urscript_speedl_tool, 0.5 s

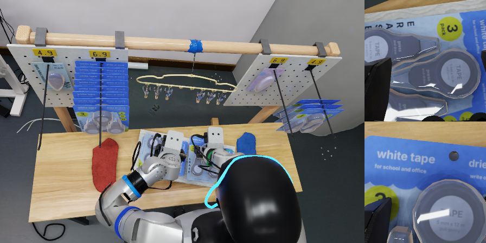R 250 865 303, -2 84 54, 100 0 2, 62. L 118 836 285, 11 77 63, 98 0 -17, 64. Camera 939, 17 89 42, 98 -19 0

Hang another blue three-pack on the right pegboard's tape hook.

speedl(in_tool([0.000, 0.001, -0.001, 0.00, 0.00, 0.00]), a=5) # right
rq_move(167) # right
speedl(in_tool([0.000, 0.000, 0.000, 0.00, 0.00, 0.00]), a=5) # left
rq_move(52) # left
